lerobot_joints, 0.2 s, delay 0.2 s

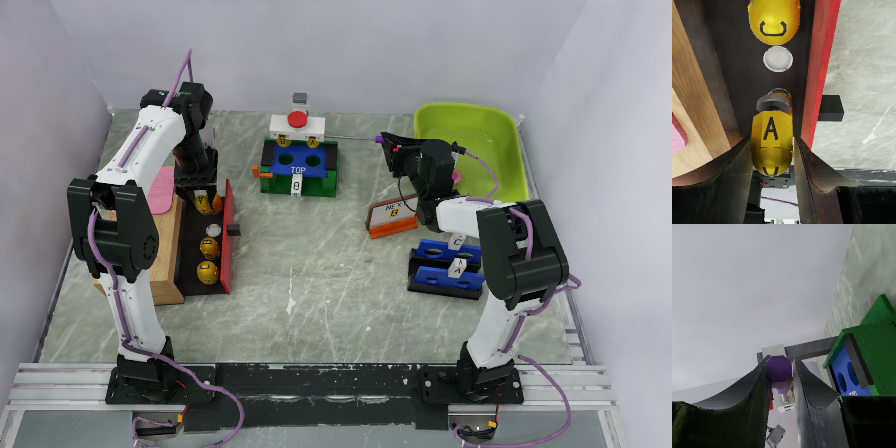R joints 15 105 52 40 3 93, 500 -149 180, 96 20 -21, -22 1 -98, 16. L joints -8 114 103 -77 -1 -12, 349 250 139, 4 1 -100, 8 -100 -1, 30. Camera -178 0 946, 51 -3 -86, -1 -100 4
{"right_j1.pos": 14.7, "right_j2.pos": 105.1, "right_j3.pos": 52.3, "right_j4.pos": 39.8, "right_j5.pos": 2.6, "right_j6.pos": 93.4, "right_grip.pos": 18, "left_j1.pos": -8.4, "left_j2.pos": 113.7, "left_j3.pos": 103.1, "left_j4.pos": -77.2, "left_j5.pos": -0.8, "left_j6.pos": -12.3, "left_grip.pos": 33}

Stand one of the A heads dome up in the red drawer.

{"right_j1.pos": 14.7, "right_j2.pos": 105.1, "right_j3.pos": 52.3, "right_j4.pos": 39.8, "right_j5.pos": 2.6, "right_j6.pos": 93.4, "right_grip.pos": 10, "left_j1.pos": -8.3, "left_j2.pos": 114.6, "left_j3.pos": 98.6, "left_j4.pos": -74.0, "left_j5.pos": -0.3, "left_j6.pos": -12.0, "left_grip.pos": 0}
